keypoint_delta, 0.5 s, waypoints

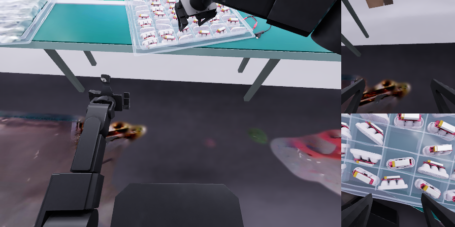R 67 300 538, -16 93 34, 91 0 42, 74. L -243 511 398, -7 53 85, 99 13 1, 99. Base. Camera 372, -1 86 51, 100 1 0

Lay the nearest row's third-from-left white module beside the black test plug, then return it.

R492542504497500497506501498 B500500500
